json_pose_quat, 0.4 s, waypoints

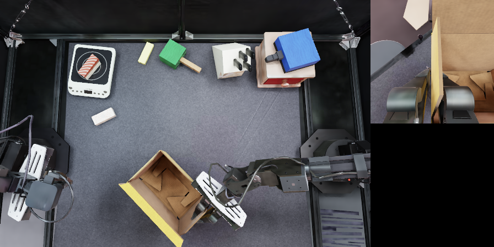R -151 -32 168, -54 55 -64, 71 70 0, 2. L -55 279 229, -12 -43 -89, 97 -26 -1, 0. Camera -3 -1 857, 14 0 -99, 0 -100 0
{"right": {"position": [-0.151, -0.032, 0.168], "rotation": [0.391, -0.347, -0.836, -0.165], "gripper": 0.002}, "left": {"position": [-0.055, 0.279, 0.229], "rotation": [0.137, 0.771, 0.593, -0.186], "gripper": 0.000}}

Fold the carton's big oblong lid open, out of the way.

{"right": {"position": [-0.156, -0.032, 0.164], "rotation": [0.392, -0.342, -0.838, -0.165], "gripper": 0.000}, "left": {"position": [-0.056, 0.275, 0.229], "rotation": [0.134, 0.769, 0.597, -0.186]}}
